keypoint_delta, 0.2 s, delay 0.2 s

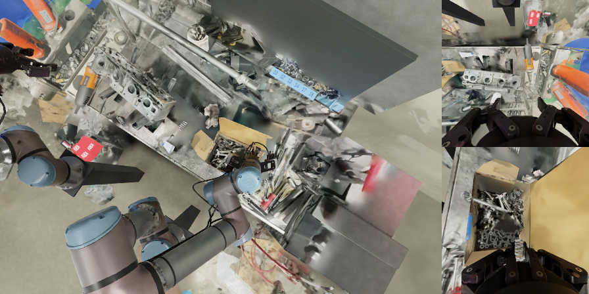R 125 1070 84, 14 94 31, 39 -34 86, 22. L -554 749 366, 28 86 42, -84 1 55, 88. Camera 1170, 0 99 12, 100 0 0

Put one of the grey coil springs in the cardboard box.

R501504503509492519492506483
